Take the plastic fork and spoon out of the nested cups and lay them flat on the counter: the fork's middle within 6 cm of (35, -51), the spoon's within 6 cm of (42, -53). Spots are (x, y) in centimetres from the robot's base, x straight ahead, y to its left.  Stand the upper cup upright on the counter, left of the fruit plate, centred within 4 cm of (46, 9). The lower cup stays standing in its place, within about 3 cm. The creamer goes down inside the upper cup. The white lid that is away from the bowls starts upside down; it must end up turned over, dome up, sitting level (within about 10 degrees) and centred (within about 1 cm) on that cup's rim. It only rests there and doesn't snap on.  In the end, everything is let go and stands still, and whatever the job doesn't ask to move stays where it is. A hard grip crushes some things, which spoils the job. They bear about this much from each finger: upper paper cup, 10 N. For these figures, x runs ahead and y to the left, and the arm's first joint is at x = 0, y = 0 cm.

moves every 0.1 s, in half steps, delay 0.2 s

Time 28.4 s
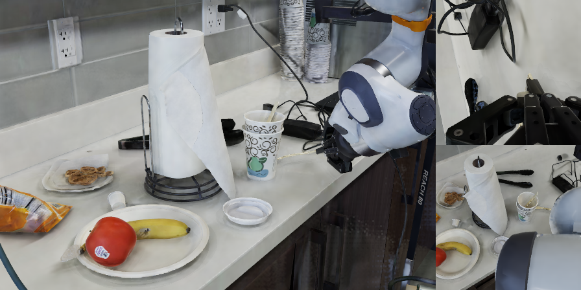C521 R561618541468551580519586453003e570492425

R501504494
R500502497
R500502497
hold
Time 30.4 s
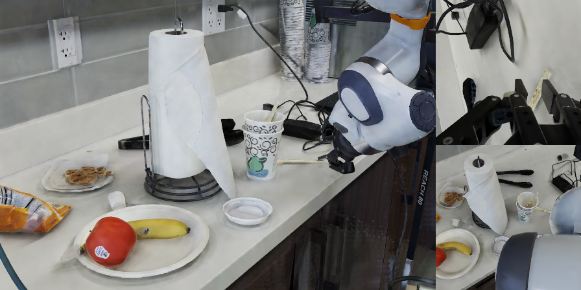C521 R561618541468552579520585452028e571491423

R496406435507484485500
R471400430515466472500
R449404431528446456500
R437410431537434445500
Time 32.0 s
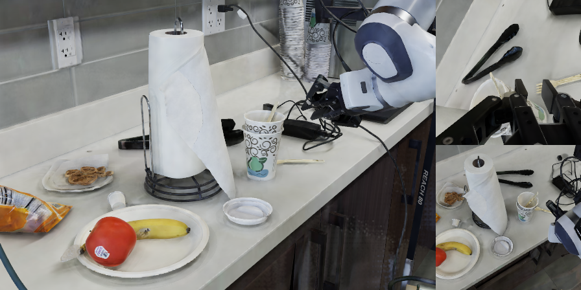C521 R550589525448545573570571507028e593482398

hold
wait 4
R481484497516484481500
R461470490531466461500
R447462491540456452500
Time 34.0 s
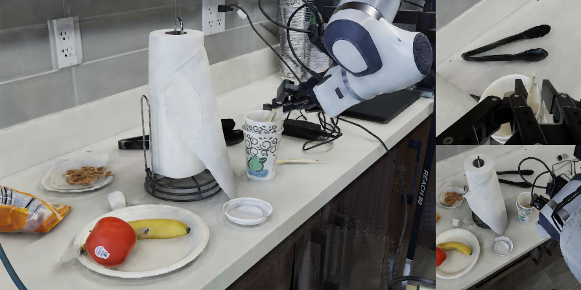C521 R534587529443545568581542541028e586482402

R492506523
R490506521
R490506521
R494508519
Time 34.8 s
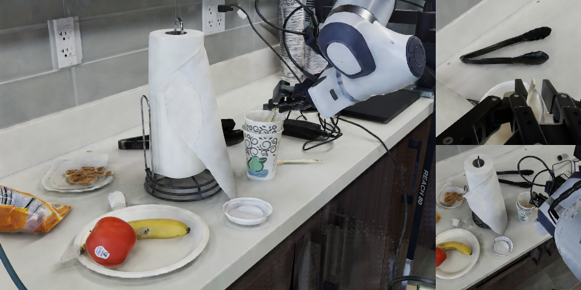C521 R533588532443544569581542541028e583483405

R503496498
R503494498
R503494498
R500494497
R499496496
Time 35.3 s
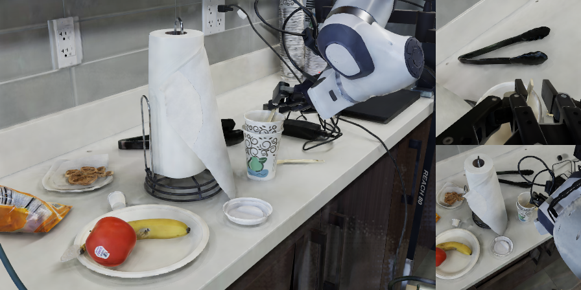C521 R533589533443545569581542540028e582483406

R499496496
R499496496
R499496496
R499496496
R501498494
R502500496
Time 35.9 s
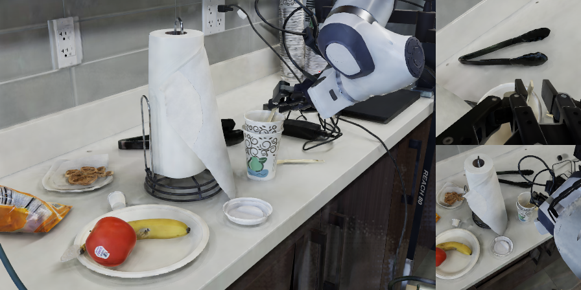C521 R533588533443544569581542541028e582483406

R502502496
R501504494
R501504494
R501504494
hold
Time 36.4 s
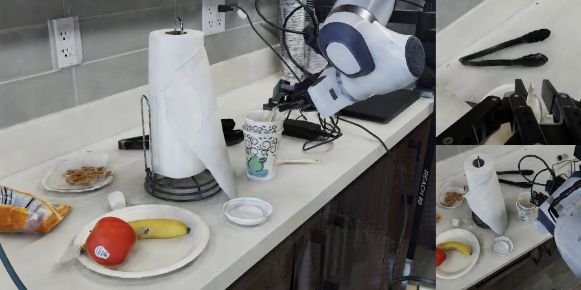C521 R533588533443544569581542541028e583483406

hold
hold
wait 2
R500500500500500500472
R500500500500500500472
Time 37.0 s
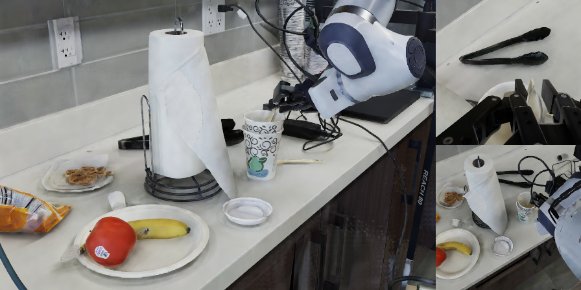C521 R533588532443544569581542541028e583483406

R500500500500500500476
R500500500500500500485
R500500500500500500494
R503504500
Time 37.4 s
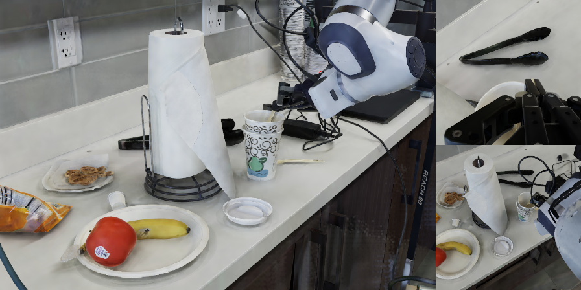C521 R533588532442544569581542541005e583483406

R503510500
R503512500
R503512500
R503512500
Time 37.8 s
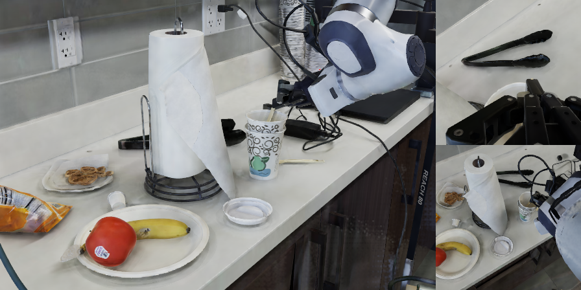C521 R532587532442543569581542541003e584483405

R503512500
R503512500
R506498501
R508482504
R516456501502500503498
R523430501505500511498
R528396495510500522498
R527368486515500531498
R524350478518498536498
R521346471520496539498
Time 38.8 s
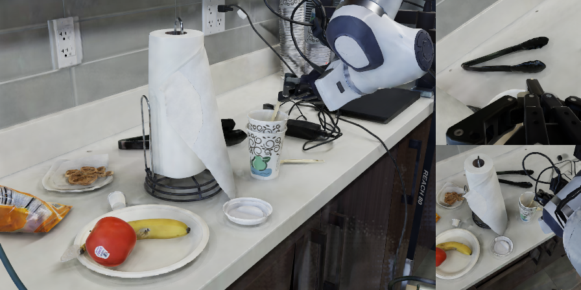C521 R536581533442540571580543541002e587482402

R512380472515496531498
R503420476509496523498
R492450481503496515498
R486468488501494512498
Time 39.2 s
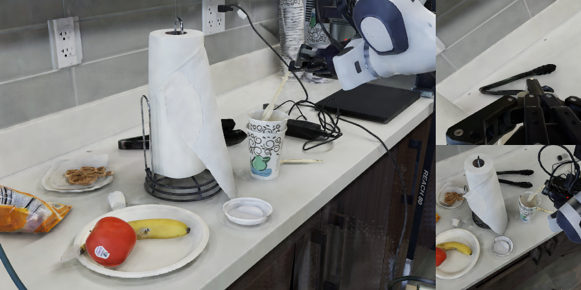C521 R541565532438526574575549545002e596482393

R487474495501494509498
R488474496501494509498
R493476497500496507498
R496480498
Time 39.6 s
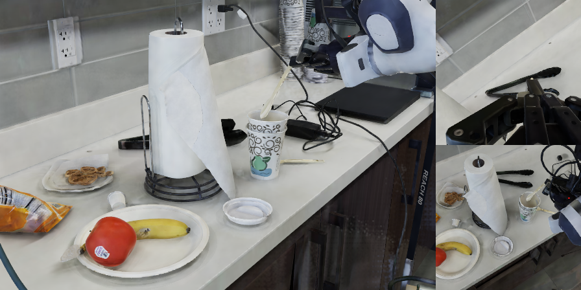C521 R540563530437524573573551546002e598482390

R499486498
R500494500
hold
R497504500
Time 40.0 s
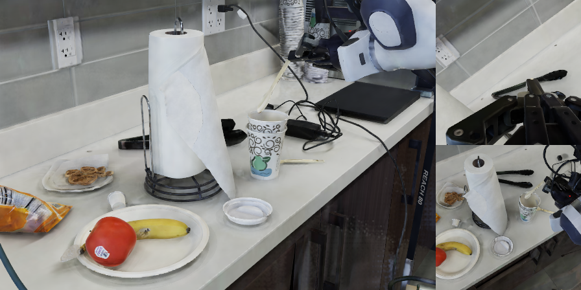C521 R540560530435522573571553547002e599482389

R497506500
R497504500
hold
hold
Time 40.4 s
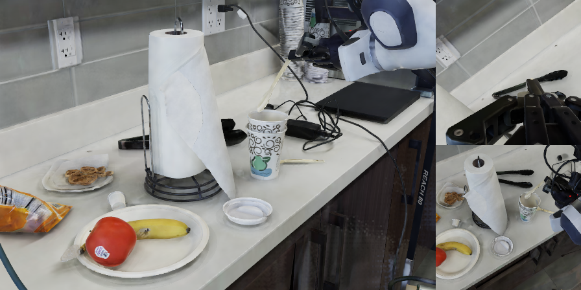C521 R539560529435522573570553547002e600482389

hold
R503502515481514525498
R507502527462526554498
R505520538449536570498
R503536547442540575498
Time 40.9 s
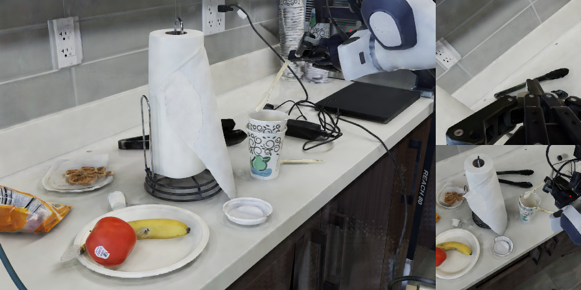C521 R540560530435521573568560542002e599482390

R498560553440542568498
R495574559440540561498
R494588565443540552498
R498598570446540545498
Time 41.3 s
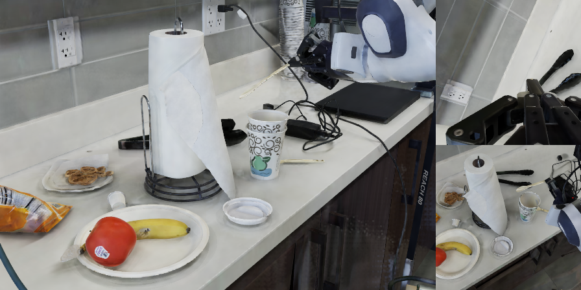C521 R540565533442521579544589509002e597482394

R508610570450538533498
R516620572453536523498
R528628568457534508498
R535634564460532499498
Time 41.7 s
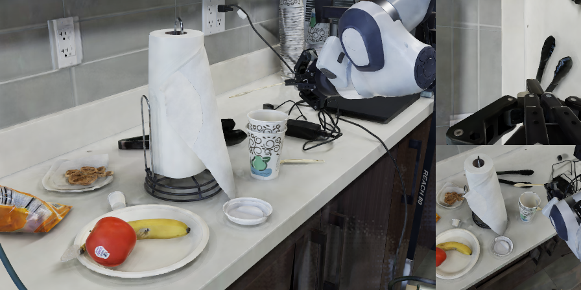C521 R541578539449529581520596478002e587483404

R543636558465528488498
R548636554470526482498
R553626555475522478498
R556616556480518478498
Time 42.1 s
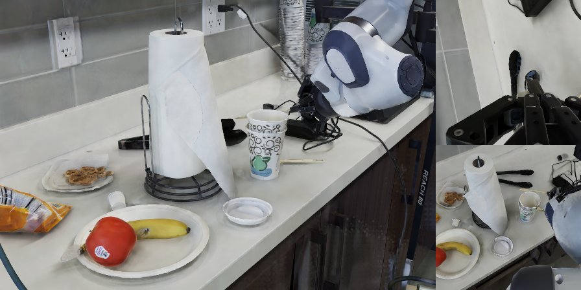C521 R546596545459544580515590458002e575487415

R545600547487514482498
R528586537492510489498
R516564533494508492498
R507544534498506497498
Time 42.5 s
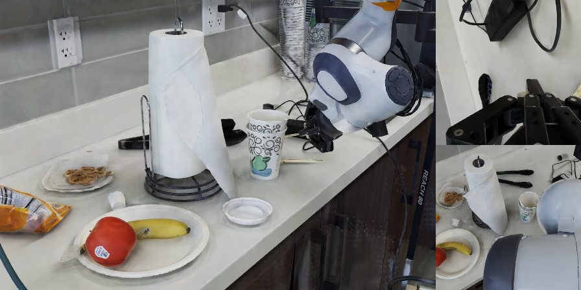C521 R552612549468554578519584450002e566493424

R503526532
R502516528
R502512520
R501512516
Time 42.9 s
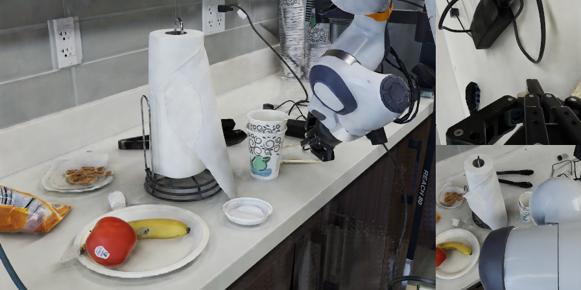C521 R553617552470556577521583448002e562497429

R500512514
R500512514
R502512513
R503510508
